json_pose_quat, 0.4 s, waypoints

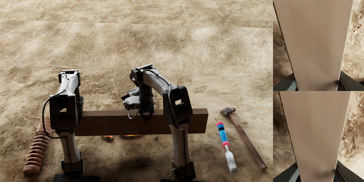R 284 -58 153, -5 -4 -100, 99 9 -5, 41. L 256 261 145, -1 -1 -100, 100 9 -1, 40. Camera -841 -82 1266, 76 5 -65, 6 -100 0
{"right": {"position": [0.284, -0.058, 0.153], "rotation": [0.006, -0.676, -0.737, 0.031], "gripper": 0.041}, "left": {"position": [0.256, 0.261, 0.145], "rotation": [0.002, -0.674, -0.738, 0.006], "gripper": 0.040}}

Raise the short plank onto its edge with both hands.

{"right": {"position": [0.202, -0.072, 0.172], "rotation": [0.004, -0.693, -0.720, 0.029], "gripper": 0.000}, "left": {"position": [0.191, 0.250, 0.152], "rotation": [-0.002, -0.689, -0.724, 0.001], "gripper": 0.000}}
